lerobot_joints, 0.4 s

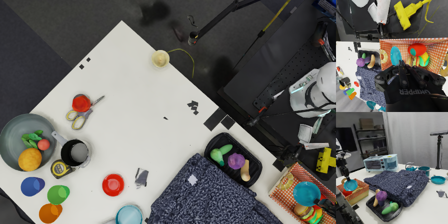R joints 31 3 13 -142 -19 128 58, 318 245 162, -2 -35 -94, 0 94 -35, 4. Camera 551 -309 1215, -10 -9 -99, -67 74 0
{"j1.pos": 31.3, "j2.pos": 2.8, "j3.pos": 12.9, "j4.pos": -141.9, "j5.pos": -18.7, "j6.pos": 127.7, "j7.pos": 58.4, "grip.pos": 5}

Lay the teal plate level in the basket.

{"j1.pos": 29.9, "j2.pos": 11.0, "j3.pos": 9.8, "j4.pos": -145.0, "j5.pos": -27.4, "j6.pos": 139.7, "j7.pos": 63.5, "grip.pos": 0}
